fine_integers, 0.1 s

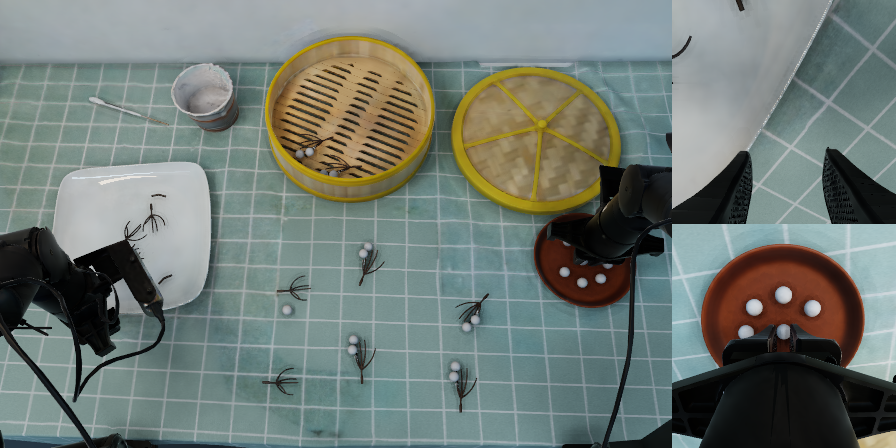R 294 -327 22, 1 0 -100, 17 99 1, 13. L 191 333 71, 0 1 -100, -83 -56 -1, 36. Camera -1 0 855, 38 3 -92, 1 -100 -3
29430,-32718,2156,2677,31163,64,1262,19104,33279,7066,-27647,14729,20,3595

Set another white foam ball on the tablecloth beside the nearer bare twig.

29179,-32505,3771,2685,31260,53,724,19102,33307,7079,-27641,14729,16,3638
